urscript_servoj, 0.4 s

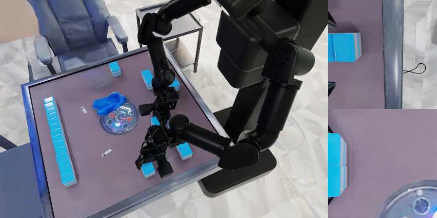R joints -52 -26 103 -92 -122 3 -63, 350 -41 29, 26 0 -97, -1 -100 0, 73. L joints -31 29 -57 -92 135 -51 69, 483 172 102, 25 0 -97, 97 3 25, 75. Camera 571 581 1116, -22 -53 -82, -92 38 0
servoj([-0.9118, -0.4624, 1.8063, -1.6031, -2.1246, 0.0491, -1.0943]) # right
rq_move(80) # right
servoj([-0.5409, 0.5072, -1.0007, -1.6004, 2.3563, -0.8827, 1.2020]) # left
rq_move(77) # left

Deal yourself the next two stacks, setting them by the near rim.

servoj([-0.9141, -0.4678, 1.8024, -1.6175, -2.1258, 0.0480, -1.1045]) # right
rq_move(119) # right
rq_move(75) # left
